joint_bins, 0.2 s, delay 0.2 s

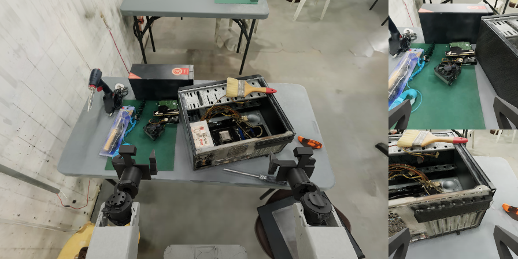R joints 31 -3 -3 125 -3 -27 0, 441 -254 222, 92 -3 -39, -2 -100 2, 89. L joints -31 4 3 -126 4 27 1, 445 249 235, 93 -1 -38, -1 -100 0, 89. Torso joints -157. Base. Head 0 58. Camera 160 59 839, 53 0 -85, 0 -100 -1

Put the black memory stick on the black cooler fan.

128 128 128 128 128 128 128 253 128 128 128 128 128 128 128 253 128 136 128 128 128 128
